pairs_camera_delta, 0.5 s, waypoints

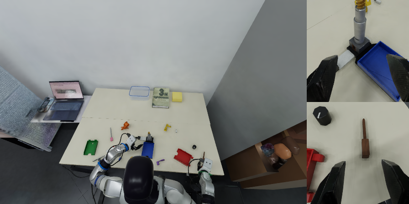R 346 432 887, 28 -10 95, 92 31 -24, 42. L -103 290 930, 69 -12 71, 62 61 -49, 59. Camera 1021, -2 -62 -79

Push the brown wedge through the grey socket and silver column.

R: position x=+5 y=+9 z=-1 rotation rx=-1.5 ry=+0.9 rz=+0.3 grip=+1 | L: position x=+0 y=+0 z=+0 rotation rx=-0.2 ry=+0.0 rz=+0.0 grip=+1
